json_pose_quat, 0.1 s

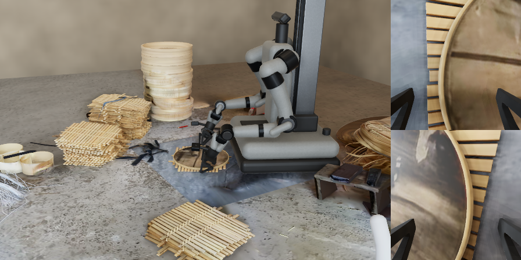R 402 -193 31, 44 40 -80, 10 -91 -40, 89. L 417 94 31, 45 -34 -83, -14 -94 31, 89. Base. Camera 554 1964 908, -5 -94 -34, -100 5 0
{"right": {"position": [0.402, -0.193, 0.031], "rotation": [0.212, -0.949, 0.000, -0.232], "gripper": 0.089}, "left": {"position": [0.417, 0.094, 0.031], "rotation": [0.171, 0.955, -0.030, 0.240], "gripper": 0.089}, "base": [0.000, 0.000, 0.000]}

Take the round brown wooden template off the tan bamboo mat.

{"right": {"position": [0.405, -0.190, 0.040], "rotation": [0.213, -0.948, -0.005, -0.235]}, "left": {"position": [0.420, 0.094, 0.039], "rotation": [0.169, 0.954, -0.032, 0.244]}}
